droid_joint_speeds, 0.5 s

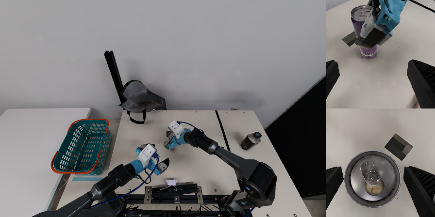R joints 40 92 -68 -2 38 3, 320 -6 269, 41 35 -84, 64 -77 0, 85. L joints -47 52 -29 1 16 -2, 211 68 310, 58 -60 -55, -71 -70 1, 92. Camera -61 52 1014, 64 0 -77, 0 -100 0

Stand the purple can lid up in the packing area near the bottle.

[-0.01, 0.01, -0.01, 0.02, 0.01, -0.02, 0.10, 0.00, 0.00, 0.00, 0.00, 0.00, 0.00, 0.03]
